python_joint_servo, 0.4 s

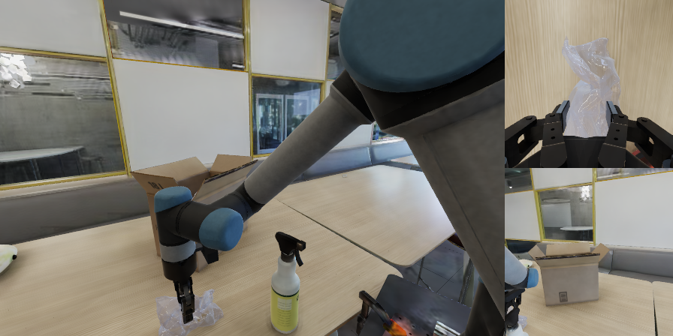R joints -144 -60 105 -135 -90 121, 397 454 57, -1 0 -100, -100 -9 1, 43. Camera -43 467 503, 88 -41 -23, -42 -91 -2
arm.servo_j([-2.516, -1.045, 1.836, -2.359, -1.568, 2.110])
arm.gripper.move(0.043)

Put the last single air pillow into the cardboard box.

arm.gripper.move(0.000)
